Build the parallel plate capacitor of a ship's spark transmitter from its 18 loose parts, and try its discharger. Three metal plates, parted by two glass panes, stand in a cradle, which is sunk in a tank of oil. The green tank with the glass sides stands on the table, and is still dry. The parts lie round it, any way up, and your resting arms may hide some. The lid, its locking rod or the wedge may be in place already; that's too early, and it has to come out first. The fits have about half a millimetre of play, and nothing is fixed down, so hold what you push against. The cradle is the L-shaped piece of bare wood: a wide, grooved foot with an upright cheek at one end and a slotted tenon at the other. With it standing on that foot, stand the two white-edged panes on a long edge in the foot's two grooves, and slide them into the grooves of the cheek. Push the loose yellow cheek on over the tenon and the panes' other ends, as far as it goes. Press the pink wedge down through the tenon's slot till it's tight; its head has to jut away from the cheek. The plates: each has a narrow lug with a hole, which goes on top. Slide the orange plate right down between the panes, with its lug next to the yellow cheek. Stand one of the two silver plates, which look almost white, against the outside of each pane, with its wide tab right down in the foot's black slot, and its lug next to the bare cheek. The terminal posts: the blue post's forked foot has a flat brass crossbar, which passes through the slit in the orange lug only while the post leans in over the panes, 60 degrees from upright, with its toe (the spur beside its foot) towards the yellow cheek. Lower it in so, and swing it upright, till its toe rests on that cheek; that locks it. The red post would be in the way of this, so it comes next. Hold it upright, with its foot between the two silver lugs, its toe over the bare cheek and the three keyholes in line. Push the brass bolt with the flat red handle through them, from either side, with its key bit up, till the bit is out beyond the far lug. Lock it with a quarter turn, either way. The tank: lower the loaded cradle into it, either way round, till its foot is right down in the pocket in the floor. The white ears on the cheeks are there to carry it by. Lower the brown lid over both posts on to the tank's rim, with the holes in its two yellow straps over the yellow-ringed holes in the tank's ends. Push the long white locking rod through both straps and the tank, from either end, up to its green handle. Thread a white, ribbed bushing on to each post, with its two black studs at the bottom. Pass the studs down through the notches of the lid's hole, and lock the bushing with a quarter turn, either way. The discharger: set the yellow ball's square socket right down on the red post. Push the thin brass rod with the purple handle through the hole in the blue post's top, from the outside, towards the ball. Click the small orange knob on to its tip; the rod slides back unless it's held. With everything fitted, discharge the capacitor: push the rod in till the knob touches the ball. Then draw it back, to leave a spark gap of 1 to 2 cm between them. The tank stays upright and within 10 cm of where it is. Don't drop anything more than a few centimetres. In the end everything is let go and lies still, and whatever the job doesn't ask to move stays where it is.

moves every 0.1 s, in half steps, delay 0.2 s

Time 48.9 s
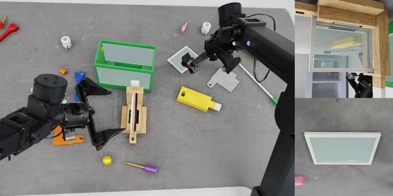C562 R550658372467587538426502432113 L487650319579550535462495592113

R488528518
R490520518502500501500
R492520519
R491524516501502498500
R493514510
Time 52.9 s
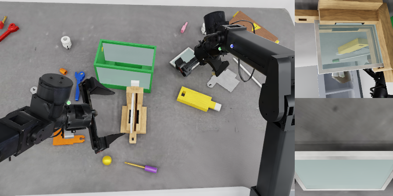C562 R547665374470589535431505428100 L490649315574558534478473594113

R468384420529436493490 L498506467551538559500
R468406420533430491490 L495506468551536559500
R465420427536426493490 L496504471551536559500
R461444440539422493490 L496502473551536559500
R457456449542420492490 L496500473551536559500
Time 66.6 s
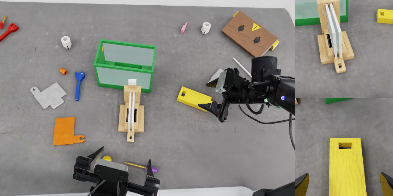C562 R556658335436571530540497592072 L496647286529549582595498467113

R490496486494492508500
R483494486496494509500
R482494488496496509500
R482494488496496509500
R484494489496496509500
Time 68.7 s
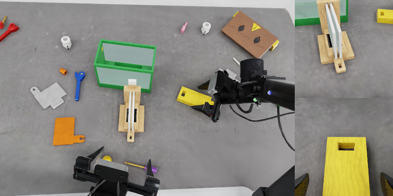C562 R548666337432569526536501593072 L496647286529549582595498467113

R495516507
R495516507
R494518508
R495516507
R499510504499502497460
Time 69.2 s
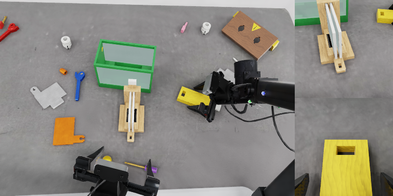C562 R546669338432569526536501593072 L496647286529549582595498467113

R502506504499502497460
R503506502499502497460
R503506502499502497460
R503506502499502497460
R503506502499502497460
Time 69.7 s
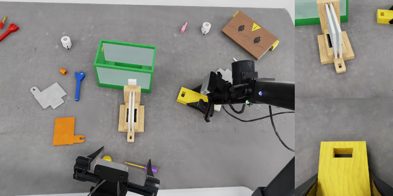C562 R545670338432569526536501593048 L496647286529549582595498467113

R504506501
R504506501
R504506501
R504506501
R503504499
R503504499
R503504499
R503504499
R503496499 L499496509492500502500
R503488499 L499490516484500501500
R502462497501498496490 L499476533468502505500
R500436493502496494490 L498470545455504506500
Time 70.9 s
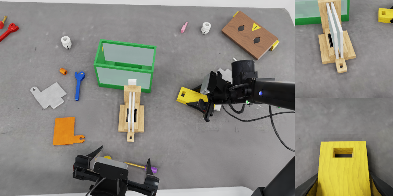C562 R545670339433570526537501593048 L496646288528552580595497469113

R496400481502490494490 L492458555441508505500
R497382466501488491490 L487452554431512506500
R496374442500484490490 L484448552429514505500
R499376427499482487490 L483452546429514505500
R502382412499482487490 L483460535437512503500
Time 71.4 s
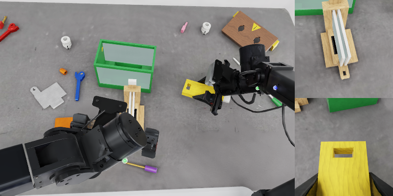C562 R546648335439576524532495595048 L494633303528583549595484472113

R505388401499484487490 L483466525444510500500
R500406393497480486490 L489478509460510499500
R498422390497476483490 L493488503474508499500
R490456398495468475490 L498494496486506500500
R484478407497460466490 L503498495494504498500
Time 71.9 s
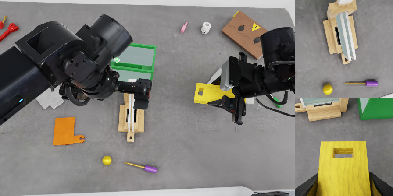C562 R547624314448584517518491598048 L491625312529595514594475476113

R477502424499450456490
R476512435505444450490 L504498498
R477512448512442447490 L504498498
R480506455518440449490
R482494463523440453490
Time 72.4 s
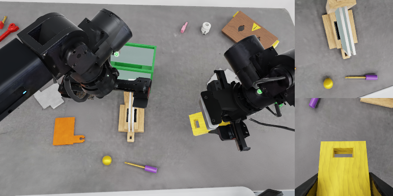C562 R540624297480598503472491596048 L491625311529595512594475475113

R481488468526440455490
R479480471534438458490
R475474473536438462490
R464472478537442467490
R456474482538444473490
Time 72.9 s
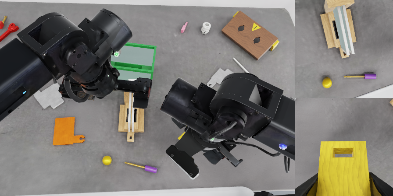C562 R532623289510596527425489565048 L491624311529595511593474475113

R440498493534452479490
R427518501529460483490
R412552512522468489490
R407574519517474490490
R410592521514478490490
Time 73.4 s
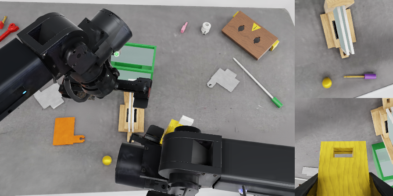C562 R516628286511583555405492530048 L491624311529595511593474475113

R416600520516478491490
R429600519516480491490
R438598520513480492490
R456578521509484494490
R470560518508488496490
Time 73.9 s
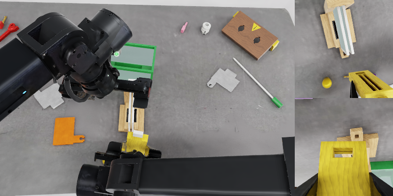C562 R499654291509574567401499514048 L491624311530595511593474475113

R484532516507494497490
R494516513
R500502507
hold
hold
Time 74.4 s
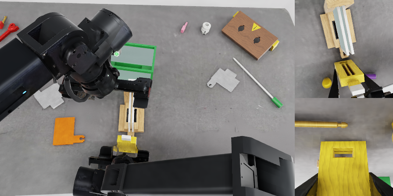C562 R495663294507571570400500509048 L491624311530595511593474475113

hold
hold
R504496501498496499490
R508496498496492499490
R508498498497490501490
R507498497496490502490
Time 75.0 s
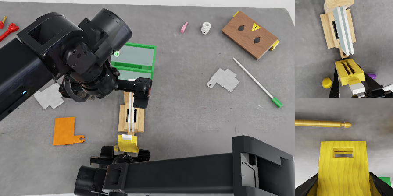C562 R497663294507571570400503507048 L491624311530595511593474475113

R502498497496494502490
hold
R497500498
hold
hold
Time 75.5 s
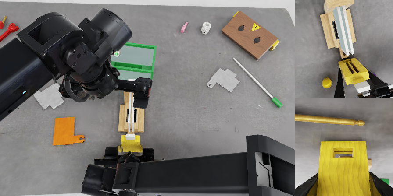C562 R498663294504572569400502503048 L491624311530595511593474475113

hold
hold
hold
hold
R501502503
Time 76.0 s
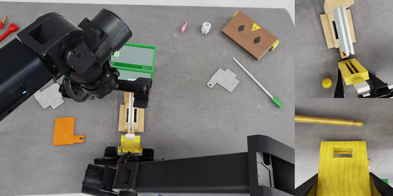C562 R498663294503573569400502503048 L491624311530595511593474475113

R498504506
R498506506
R498506506
R499506504
R501506503
R499504504
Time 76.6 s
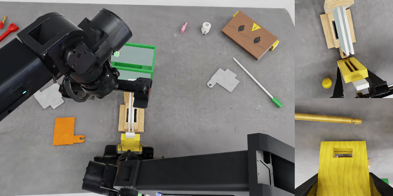C562 R497663295503573569400501503048 L491624311530595511593474475113

R500504507
R499504512
R500504514
R499504512
R500502507
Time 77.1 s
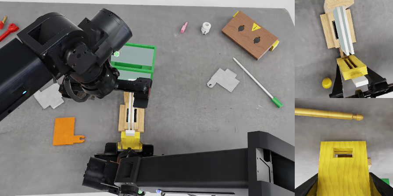C562 R498663297503573569400501503048 L491624311530595511593474475113

R501502506
hold
hold
hold
L504512512501496503489
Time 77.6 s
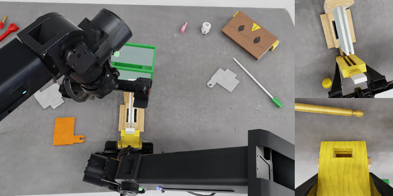C562 R497664298502573568400501502048 L491624311530595511593474475113

L510522524503492507489
L515540542505486513472
L518548551508482517477
L519550554508482517488
L517546550507482515485
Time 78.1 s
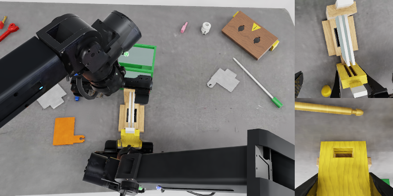C562 R497664298503573569400501503048 L494631317523596515596480480081

L512540542508484513486
L509532533507486512493
L507526529506488509500
L505524525506490509500
L502518518504492508500
